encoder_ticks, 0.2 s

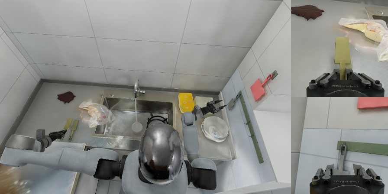R joints -55 81 23 93 0 -17 69, 542 -496 447, 42 -90 15, -91 -40 11, 46. L joints 59 23 54 -83 -111 -21 40, 289 675 277, 68 -12 -72, -5 -99 12, 14. Camera -149 42 1443, 57 3 -82, 8 -100 2
1423,2967,2306,3101,2048,1857,2835,46,2721,2307,2664,1106,786,1811,2498,14

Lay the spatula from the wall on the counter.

1462,2960,2311,3069,2095,1862,2863,46,2729,2299,2651,1106,801,1812,2454,0
